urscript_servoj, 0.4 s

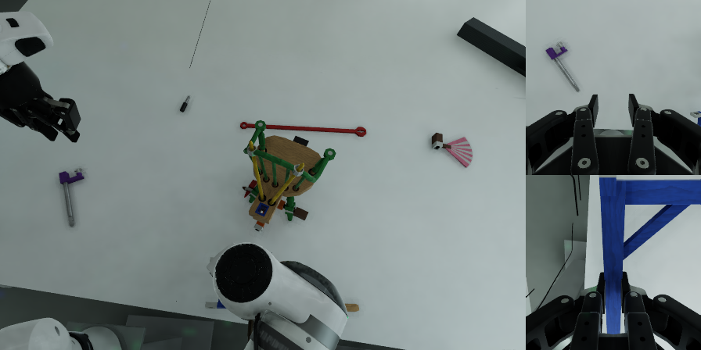R joints 40 -3 26 -142 2 136 -31, 166 15 65, -7 -5 -100, 99 13 -8, 17. L joints 26 -34 -22 -130 -12 99 11, 392 417 312, 0 0 -100, 5 -100 0, 40. Camera 140 8 756, 45 5 -89, 14 -99 1
servoj([0.7066, -0.0469, 0.4559, -2.4700, 0.0356, 2.3803, -0.5412]) # right
rq_move(207) # right
servoj([0.4618, -0.5951, -0.3806, -2.2706, -0.2128, 1.7204, 0.1837]) # left
rq_move(139) # left

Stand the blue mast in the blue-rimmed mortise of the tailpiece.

servoj([0.7399, -0.3402, 0.2893, -2.5673, 0.5208, 2.3440, -0.9984]) # right
rq_move(254) # right
